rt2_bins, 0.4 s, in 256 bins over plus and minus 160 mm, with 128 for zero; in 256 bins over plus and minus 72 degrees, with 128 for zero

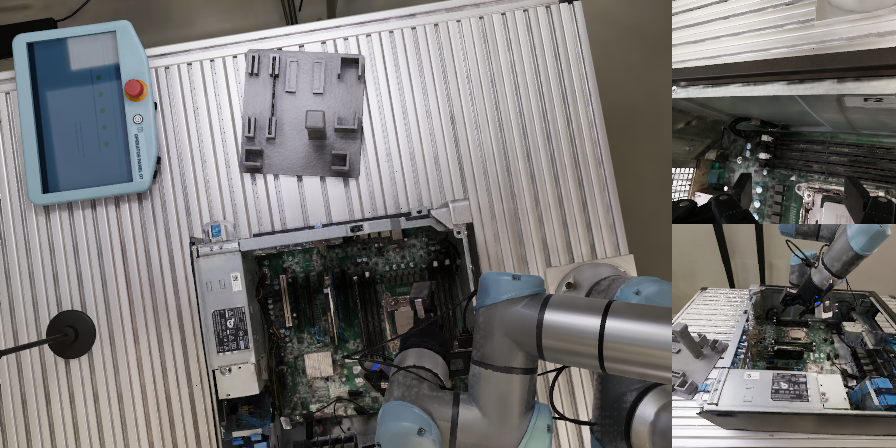R 287 -65 99, -31 -38 -87, -5 92 -39, 70. Camera 424 -163 1088, -1 -6 -100, -98 19 0

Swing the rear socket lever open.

0 127 105 135 133 117 121 155
